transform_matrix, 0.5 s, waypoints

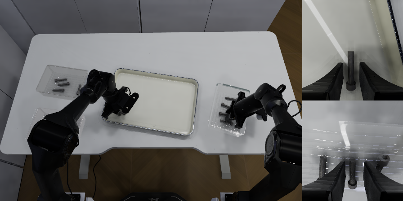R 332 -307 18, 8 29 -96, -97 23 -1, 23. L 351 135 19, -5 -10 -99, -87 50 -1, 21. Camera -14 -14 869, 44 2 -90, 1 -100 -2
right matrix: -0.220 -0.973 0.077 0.332 -0.930 0.233 0.285 -0.307 -0.295 -0.009 -0.955 0.018; gripper: 0.023
left matrix: -0.498 -0.866 -0.049 0.351 -0.860 0.500 -0.103 0.135 0.114 -0.009 -0.993 0.019; gripper: 0.021

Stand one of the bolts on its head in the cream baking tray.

right matrix: -0.218 -0.973 0.077 0.331 -0.931 0.231 0.283 -0.307 -0.293 -0.010 -0.956 0.018; gripper: 0.022
left matrix: -0.493 -0.838 0.232 0.340 -0.802 0.542 0.253 0.125 -0.338 -0.061 -0.939 0.039; gripper: 0.022
